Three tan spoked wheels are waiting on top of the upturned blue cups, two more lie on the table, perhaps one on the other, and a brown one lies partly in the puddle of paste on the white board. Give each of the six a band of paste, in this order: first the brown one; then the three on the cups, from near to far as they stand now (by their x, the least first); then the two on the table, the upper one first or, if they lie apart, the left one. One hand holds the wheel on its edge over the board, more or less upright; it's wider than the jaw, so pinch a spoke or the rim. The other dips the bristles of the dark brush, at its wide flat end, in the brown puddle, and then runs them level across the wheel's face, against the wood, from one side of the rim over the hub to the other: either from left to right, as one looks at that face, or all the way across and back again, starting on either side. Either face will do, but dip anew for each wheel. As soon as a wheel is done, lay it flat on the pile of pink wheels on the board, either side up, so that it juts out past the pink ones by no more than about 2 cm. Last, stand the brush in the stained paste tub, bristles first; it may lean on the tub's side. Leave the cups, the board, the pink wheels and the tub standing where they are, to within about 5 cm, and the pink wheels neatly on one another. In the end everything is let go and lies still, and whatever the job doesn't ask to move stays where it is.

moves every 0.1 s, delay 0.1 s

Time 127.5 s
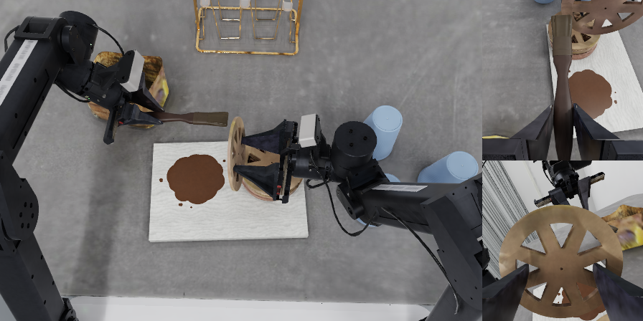C568 R498676326401505514515540590066 L463678345568572491490497401020

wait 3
L510496501500502503490
L519493503501504505490
L517495501500503505490
L508499500499500504490
L503501492
L502501486
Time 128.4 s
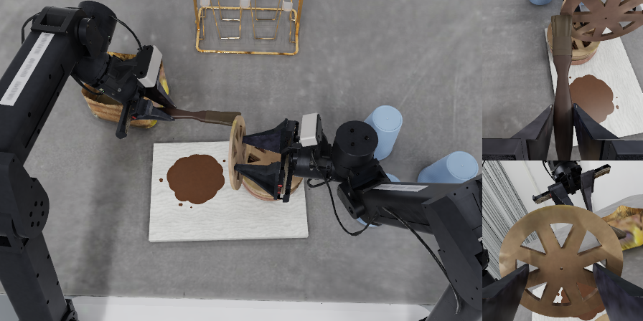C568 R498676327401505515516540590065 L468677345564576488486496401020

L501499477
L500497471
L500496468
L500496468
L501497467
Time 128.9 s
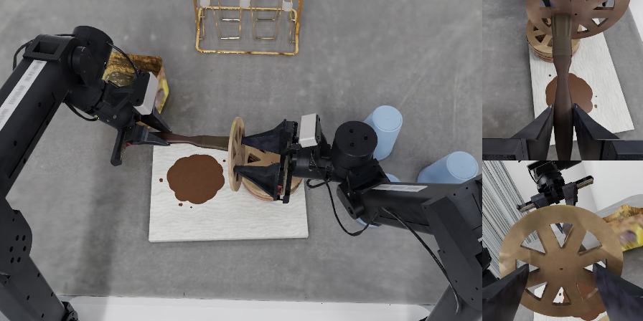C568 R498676326401505513514540590065 L466677331563577488487496401020

L501497469
L502496481
L502496484
L502497483
L502497483
